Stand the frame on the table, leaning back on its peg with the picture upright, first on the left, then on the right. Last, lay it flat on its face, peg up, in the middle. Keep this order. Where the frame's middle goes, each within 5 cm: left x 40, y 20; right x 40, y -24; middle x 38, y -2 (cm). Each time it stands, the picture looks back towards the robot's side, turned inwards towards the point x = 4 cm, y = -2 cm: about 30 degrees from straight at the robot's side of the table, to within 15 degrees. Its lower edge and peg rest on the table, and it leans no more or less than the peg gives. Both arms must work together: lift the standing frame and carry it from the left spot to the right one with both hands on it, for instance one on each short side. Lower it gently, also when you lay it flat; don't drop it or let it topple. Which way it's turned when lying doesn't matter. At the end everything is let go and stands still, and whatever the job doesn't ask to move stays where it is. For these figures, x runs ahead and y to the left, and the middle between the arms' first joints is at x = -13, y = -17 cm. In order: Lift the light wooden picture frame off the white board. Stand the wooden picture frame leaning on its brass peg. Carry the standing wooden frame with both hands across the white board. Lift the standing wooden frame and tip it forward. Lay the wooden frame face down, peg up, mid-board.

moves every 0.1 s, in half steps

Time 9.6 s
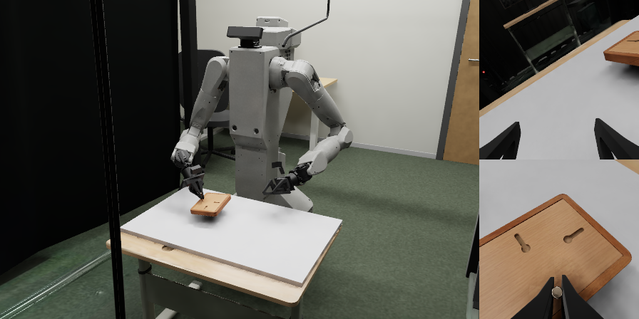C520 R462699669552558437418513445007e436679811 L530687657423514437448543574064e628666784

R542482469493450490494 L529508498468534483500
R542482469494452492494 L529506498468534483500
R547480469494452489494 L530504498466534482500
R551480468494450489494 L529504496466534482500
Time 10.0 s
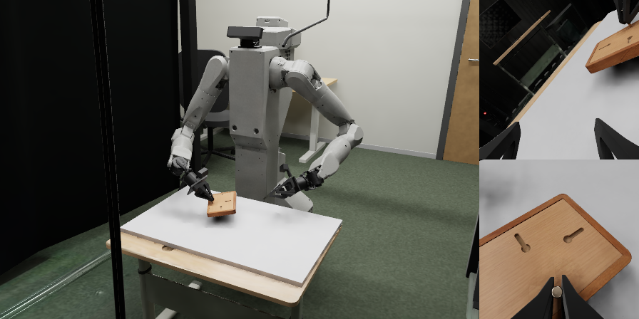C520 R473699666574553459443517419007e428674796 L535687658412510454471565570064e638660774

R554478465494450489494 L528504497467534484500
R560476464493450488494 L528504497467534484500
R563474465493450488494 L526502493467534484500
R566476467493450488494 L527498490465532485500
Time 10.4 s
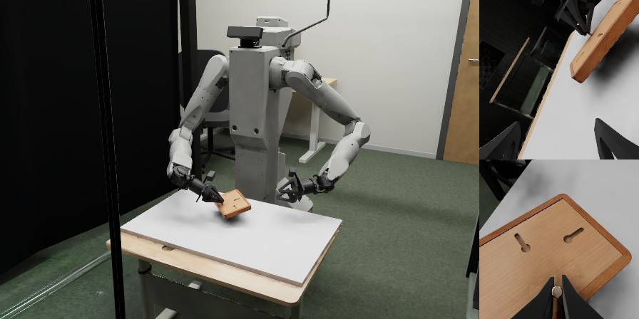C520 R484699662588546488477518404007e429669777 L540689659404512475495582558064e644656765

R569476468495452487494 L527498490465532485500
R571476467495452487494 L528498492465532485500e535464434
R560476473496462488494e528460406 L526500493467534484500e542454426
R547476478498474492494e515462429 L529500494464538483500e562420399
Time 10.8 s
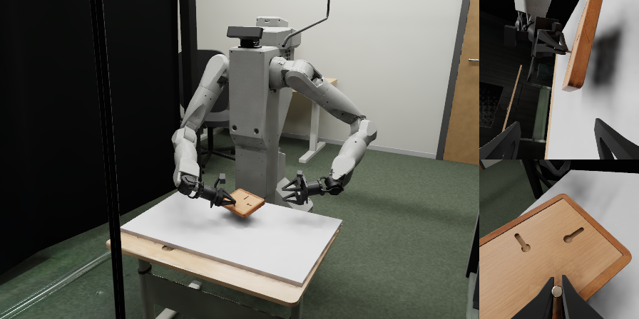C520 R497697658591540514507517402007e435664758 L545689658402517493513592536064e649650754

R518476484497488495494 L498506492469532485500
R497484490 L470514498472530485500e522452405
R494492497 L452516498481518490500e506474425
R498496501e478486496 L449502489492504497500
